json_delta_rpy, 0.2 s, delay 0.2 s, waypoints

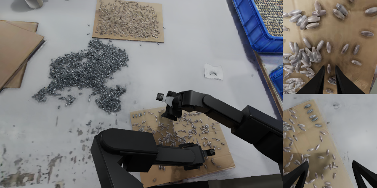R 501 78 80, 15 36 -92, 95 -30 4, 79. L 277 5 25, 1 -10 -99, -100 -8 0, 20. Camera 259 284 820, 39 -12 -91, -8 -99 10

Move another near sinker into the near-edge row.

{"right": {"position": {"x": -11.0, "y": -49.2, "z": 6.7}, "rotation": {"roll": 0.6, "pitch": 0.5, "yaw": 0.4}, "grip": 0.80}, "left": {"position": {"x": -0.1, "y": 0.4, "z": -4.0}, "rotation": {"roll": -0.3, "pitch": -0.5, "yaw": 0.3}, "grip": 0.21}}
